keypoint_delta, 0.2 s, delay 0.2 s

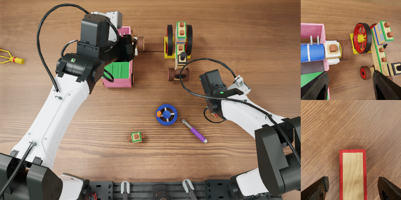R 265 869 283, 40 86 32, 62 0 -78, 56. L -73 654 397, 38 66 65, 92 -37 -16, 50. Camera 905, -1 95 32, 100 1 0

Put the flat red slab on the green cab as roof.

R505511503500502495496502503 L500500500504498499496502501
